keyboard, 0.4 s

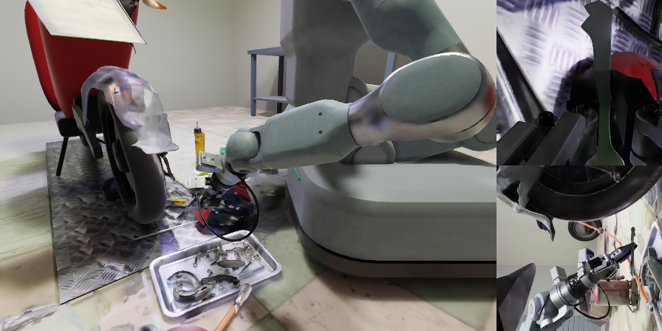R -25 269 992, -62 -3 -79, -6 100 2, 80. L -144 376 684, -47 75 46, -11 -57 81, 11. Camera 497, 0 33 94, 100 0 0

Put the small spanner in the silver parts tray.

L> a13 f41 s71 k19 q9 l1 x11
